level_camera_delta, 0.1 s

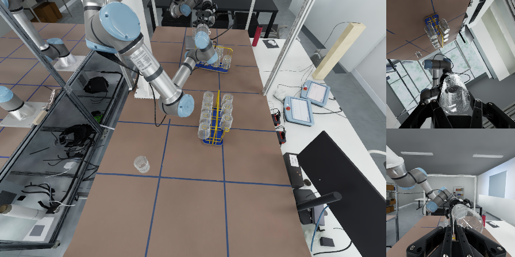R 72 474 1206, 7 3 100, 100 0 -7, 6. L 108 475 1269, -1 -3 -100, 86 -50 0, 71. Camera 1004, 1 82 57, 100 -1 0

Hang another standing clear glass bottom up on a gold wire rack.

R499492491500500500541 L500493508500500500470
